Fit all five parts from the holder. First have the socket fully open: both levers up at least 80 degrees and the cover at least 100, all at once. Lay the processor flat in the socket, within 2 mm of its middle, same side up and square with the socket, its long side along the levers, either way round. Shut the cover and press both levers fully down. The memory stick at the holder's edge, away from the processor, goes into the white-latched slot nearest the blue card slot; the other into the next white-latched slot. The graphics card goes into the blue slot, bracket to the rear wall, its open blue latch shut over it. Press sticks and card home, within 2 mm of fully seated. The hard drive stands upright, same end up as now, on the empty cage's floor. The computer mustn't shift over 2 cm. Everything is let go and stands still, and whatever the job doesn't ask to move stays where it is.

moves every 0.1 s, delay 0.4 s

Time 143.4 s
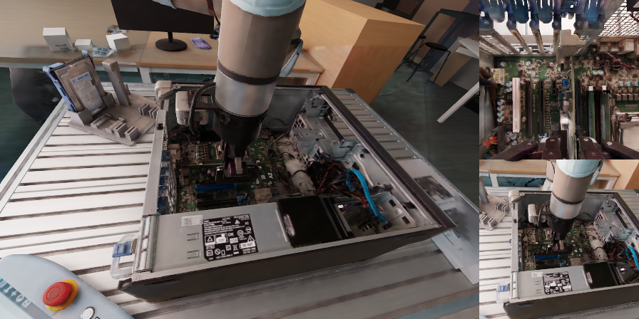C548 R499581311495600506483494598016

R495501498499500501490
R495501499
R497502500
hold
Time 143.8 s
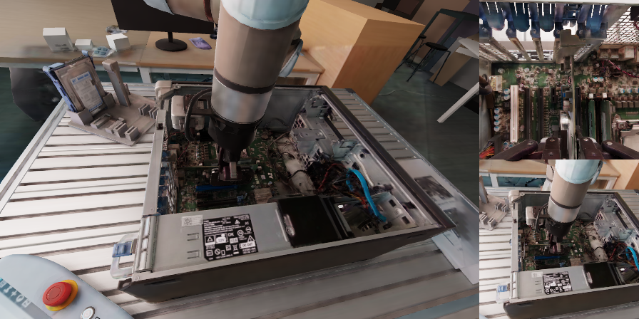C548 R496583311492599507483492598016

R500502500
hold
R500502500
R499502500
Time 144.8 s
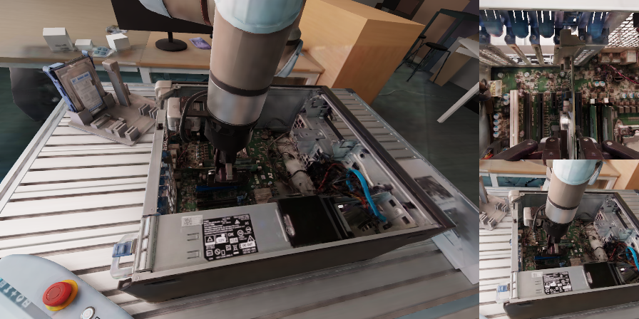C548 R495584311492600506483493598016

R502502500
R501502500501500499490
R500502500501500498490
hold
R500501499501500498490
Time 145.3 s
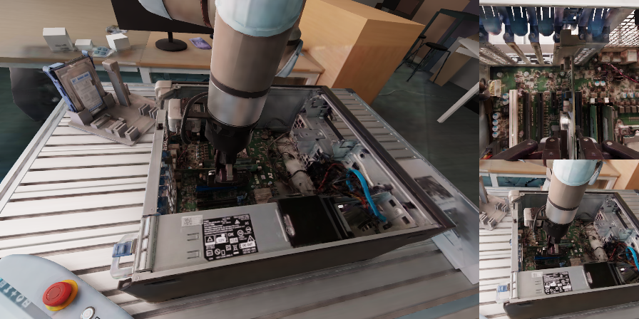C548 R495584311492599506483492598016

hold
R499501499501500497490
R499501499
R500501499
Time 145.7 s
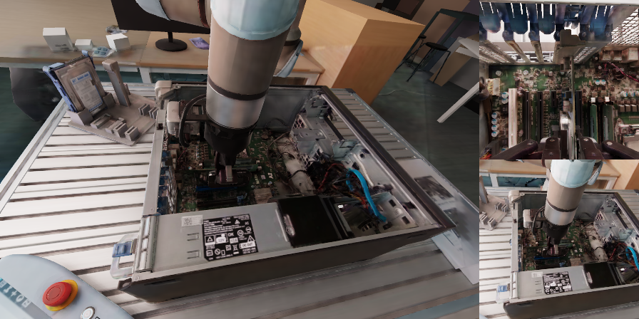C548 R495585311494600507483492598016

R500502500500500499490
R500502500499500499490
R499503500
R499502500499500499490
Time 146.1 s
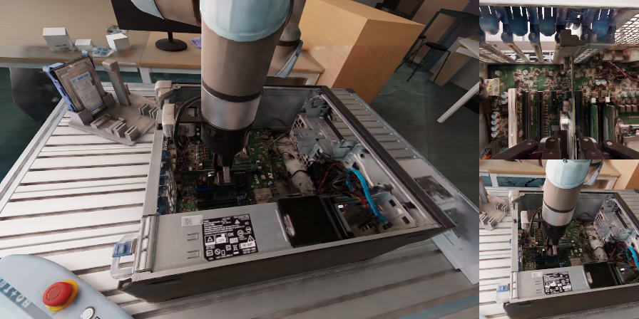C548 R495585311496600508483491598016

R499501500
hold
hold
hold
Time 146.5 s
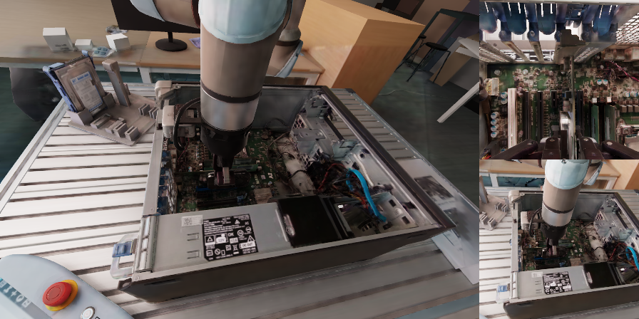C548 R495586311497600507482492598016

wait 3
R500500500500500499514
R500500500500500499514
R500500500500500500514
R500499500500500500506
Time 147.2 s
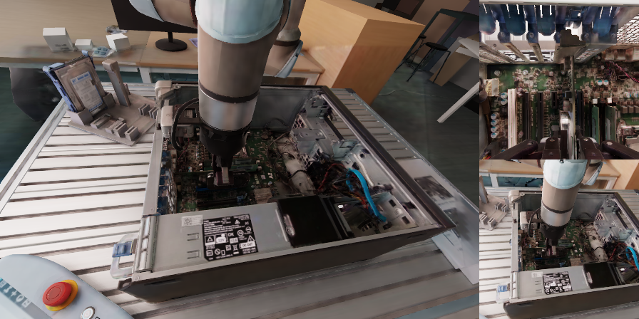C548 R495586311498600507482493598016

R500495500
R500492499
R499488498
R500488498
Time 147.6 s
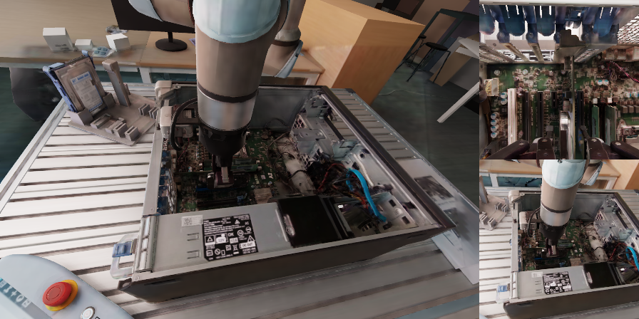C548 R495586311498600507482493598030

R500487499
R500488499
R500489499500500500470
R500491498500500500470
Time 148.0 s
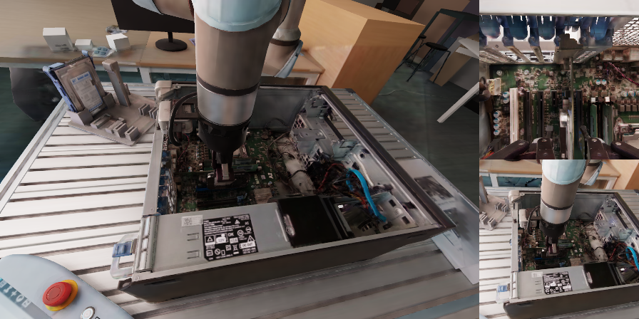C548 R495583311498600507482493598031

R500491499500500500472
R500491499500500500488
R500494499
R500497499
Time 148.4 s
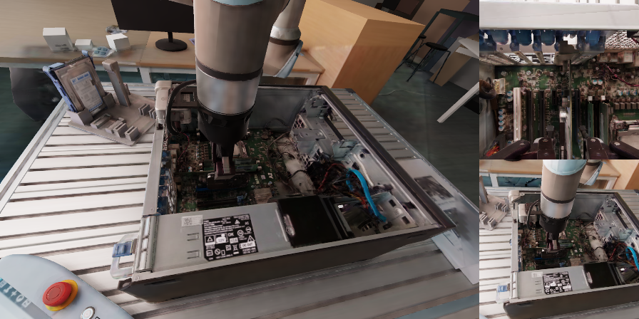C548 R495579310498600507482493598013

hold
hold
R496494497
R484480490500500498500
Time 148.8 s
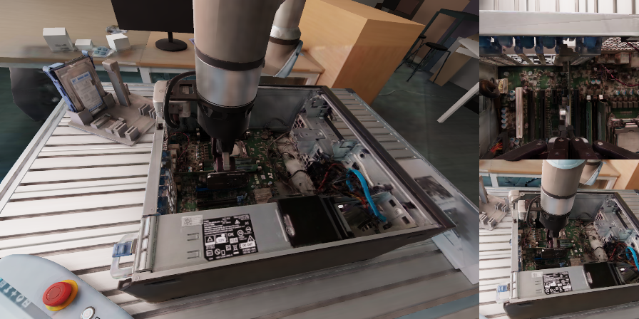C548 R495577310498600507482493598000

R466458483500500495500
R451439481499500492500
R443425485499500490500
R442420491498500490500
R446422498497500491500
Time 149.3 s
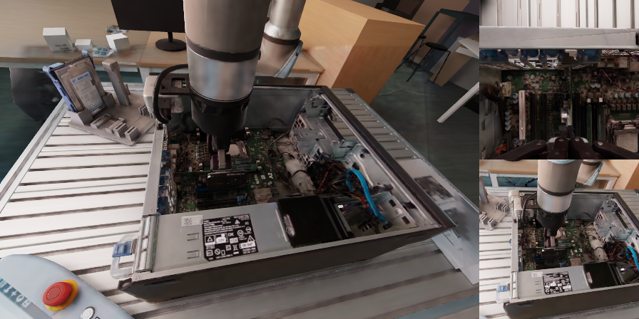C548 R492572308500600507482493598000

R457435504497500493500
R473457505498500495500
R488480503
R497495501
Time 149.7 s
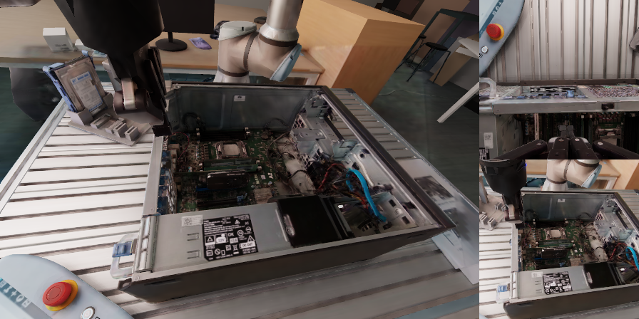C548 R469542303513599505482497598000

hold
hold
hold
R499510498
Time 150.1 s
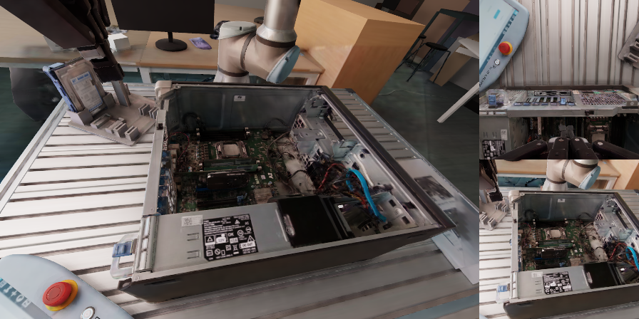C548 R463532305517598504482500598000

R498534496
R498564496
R500582499
R502578503
R503556504
R503527503
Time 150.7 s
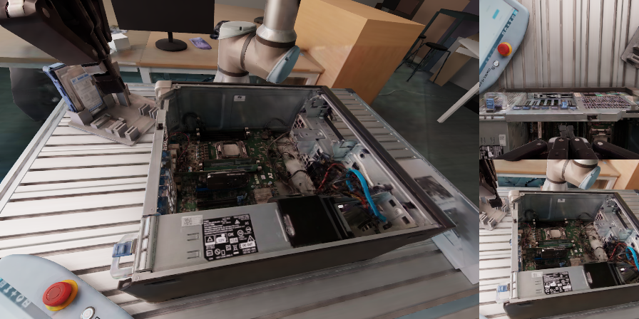C548 R462538304517598503482500598001

R501508501
hold
hold
hold
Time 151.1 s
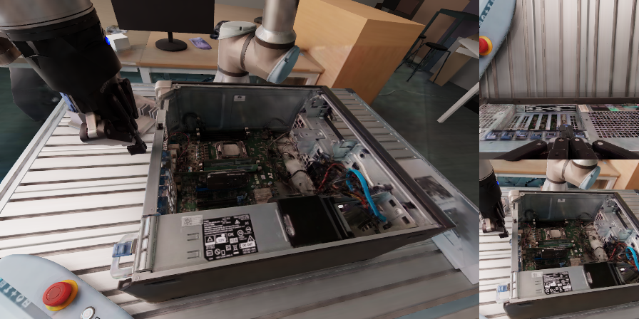C548 R462562305517598503482500598000

R501504501
R501506501
R501507500
R500507499
R501506500
R501506500
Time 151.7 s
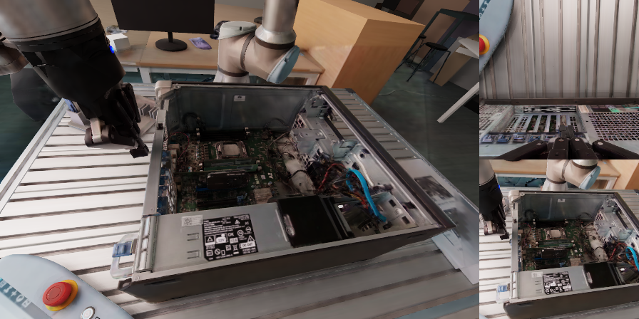C548 R463564305517598504482500598000

R501505500
R500504500
R500503500
R500503500
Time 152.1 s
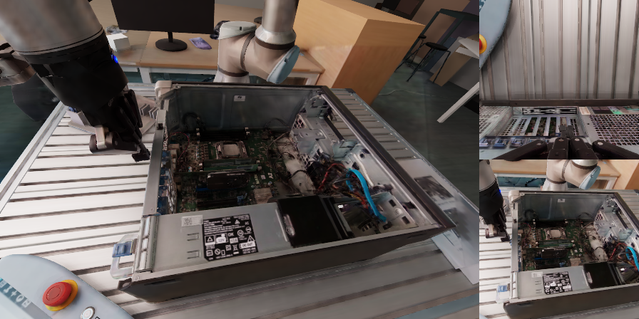C548 R463567305518598504482500598000

R500503500
R500503500
R500503500
R501503500
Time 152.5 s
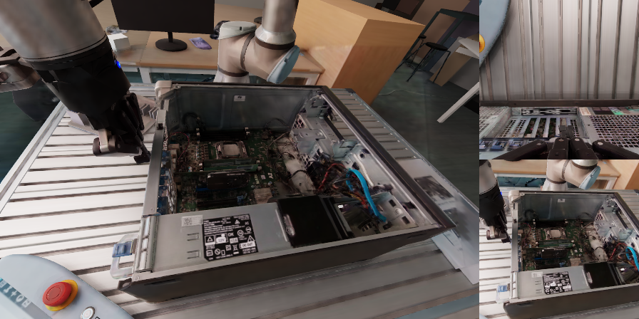C548 R463568305517598504482500598000

R501503500
R502502500
R502501500
R503501500
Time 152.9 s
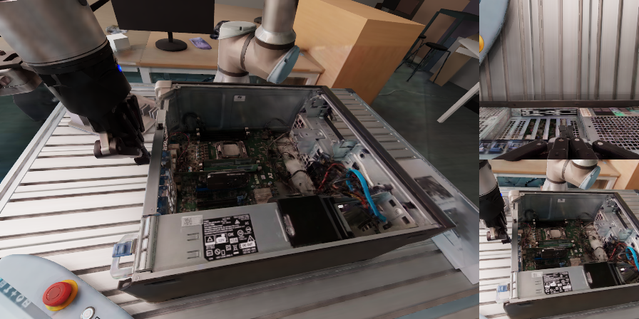C548 R463569305517598504482500598001

R502500500
R503500500
R503499501
R503499501
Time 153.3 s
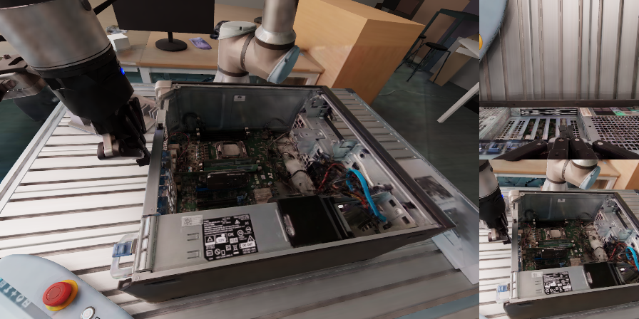C548 R464569305518598504482500598000

hold
hold
hold
hold
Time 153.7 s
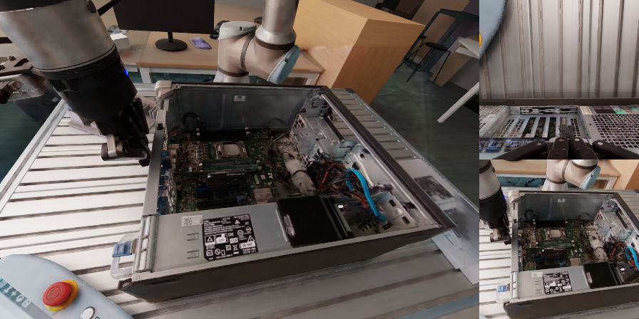C548 R465570305518598504482500598001

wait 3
R497499499
R493498498
R491497498
R491497498
R493497499
R493496499
R493494499500500501540
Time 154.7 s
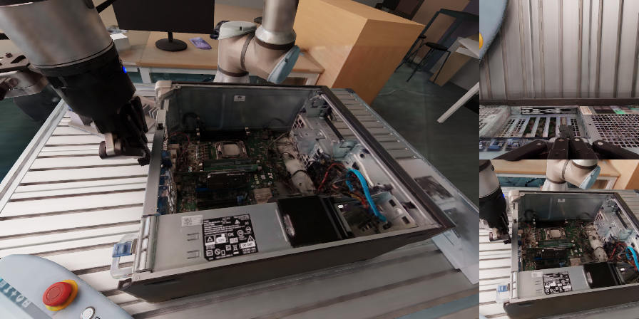C548 R464569305518598503482500598001

R491492498500500501540
R489489498500500500540
R488487497500500500527
R490490498500500500514
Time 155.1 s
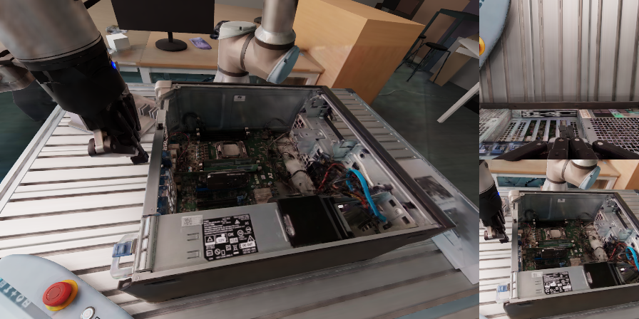C548 R462568305518598503482500598002

R494495499
R497499500
hold
hold
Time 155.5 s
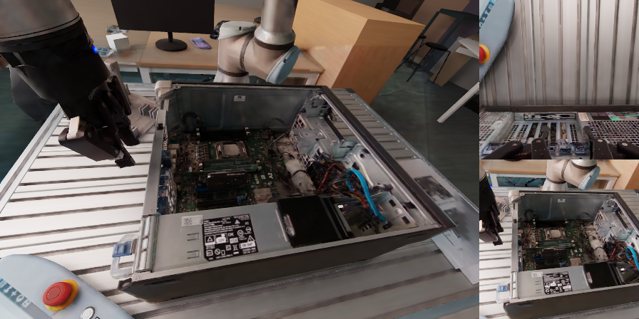C548 R458564304517598503482500598041

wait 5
R496499503499499500500
R487495511499495501500
R476490523498491501500
R468486535498487502500
R464485542498485502500
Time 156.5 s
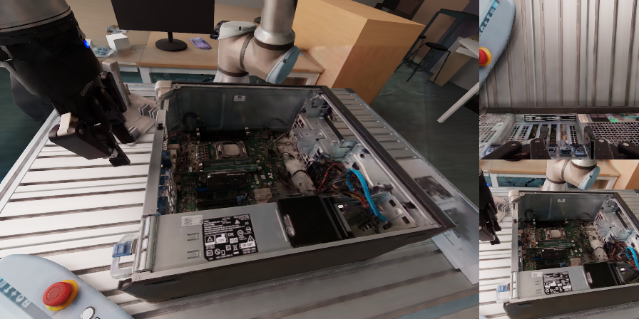C548 R457563304517598503481500598042

R465484545498483503500
R470485542499484502500
R477488536499487501500
R486493523499492501500
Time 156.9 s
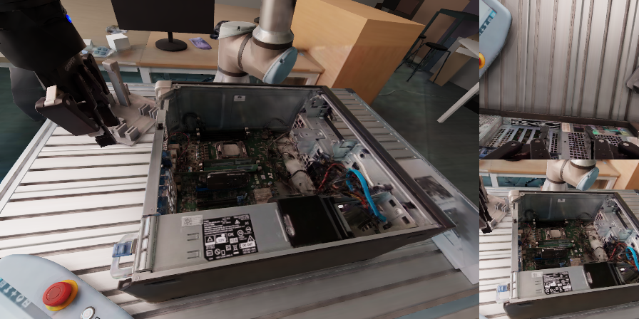C548 R448559313515599503470502595042

R494497511499497501500
R499499503
hold
hold
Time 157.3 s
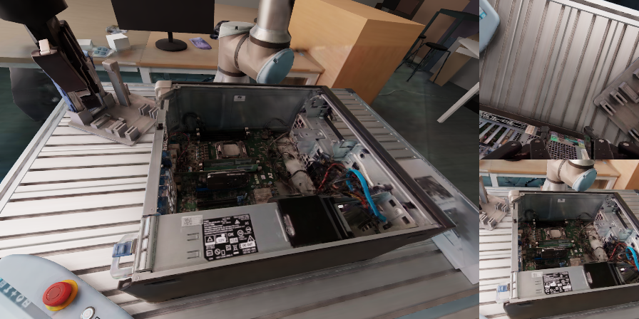C548 R438554327512599504453502588042

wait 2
R499500501500499500500
R494501504500497500500
R486501510499494500500
R479502515498491501500
R473503520497489501500
R469504525497487502500
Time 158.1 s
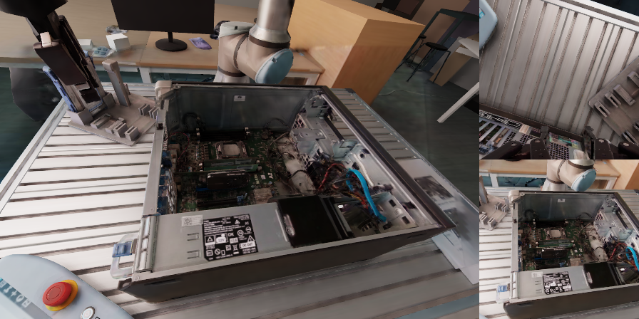C548 R436554329511599504450502587042

R465504530497485502500
R463504534497483502500
R462504537497482502500
R463504540497482503500
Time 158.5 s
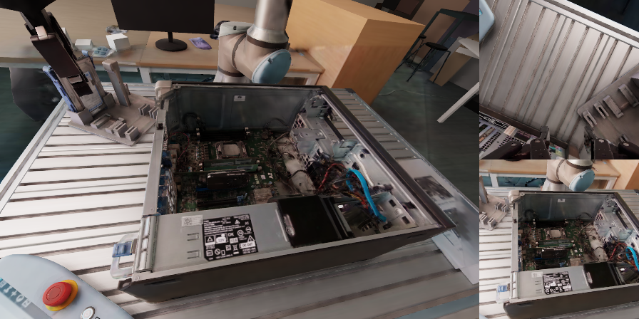C548 R427555336510600502440504580042

R464504541498482503500
R467504542498482503500
R469504542499482503500
R474504541499483503500
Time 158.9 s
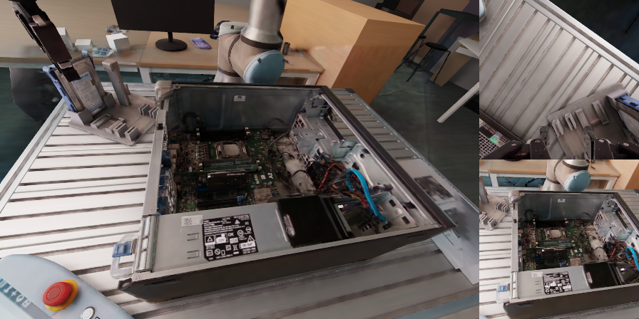C548 R415556347507600500425505566042

R477503538499485503500
R481503534499487502500
R485502528500489502500
R489501521500492501500
